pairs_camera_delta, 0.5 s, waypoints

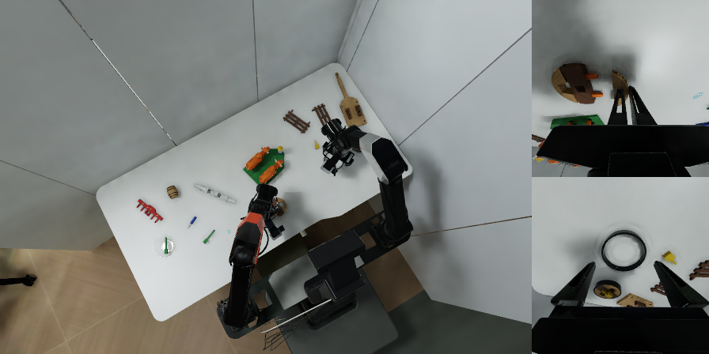R 281 -79 1469, 0 22 98, -82 -56 13, 94. L -16 157 1442, 0 22 97, -82 56 -12, 8. Camera 1462, 0 -22 -98

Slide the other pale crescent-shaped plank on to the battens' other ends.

R: position x=+0 y=+0 z=+0 rotation rx=-0.1 ry=+0.0 rz=+0.0 grip=+1 | L: position x=+11 y=-4 z=+6 rotation rx=-0.1 ry=+0.0 rz=+0.1 grip=-8
